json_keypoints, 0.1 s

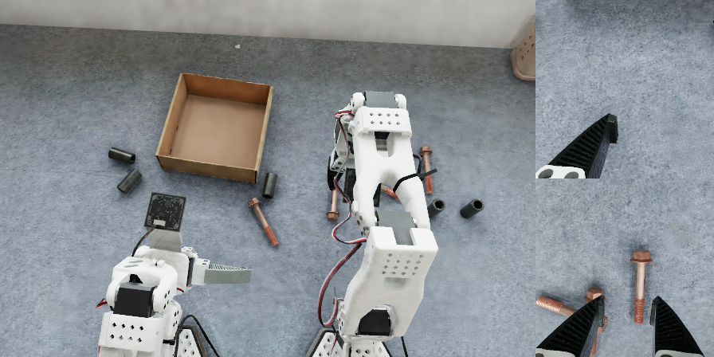R 216 -109 59, -15 -1 -99, 15 99 -3, 25. L 120 98 35, 50 -4 -86, -11 -99 -1, 114. Camera -6 -1 562, 41 -1 -91, 3 -100 2
{"right": {"points": [234.3, -108.1, 177.3, 212.6, -131.2, 59.4, 219.3, -86.6, 58.1]}, "left": {"points": [59.9, 103.1, 139.0, 113.1, 31.2, 34.6, 127.2, 164.3, 36.0]}}

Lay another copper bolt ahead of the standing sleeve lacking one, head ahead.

{"right": {"points": [240.4, -91.1, 167.3, 212.2, -115.6, 51.1, 217.0, -70.9, 49.2]}}
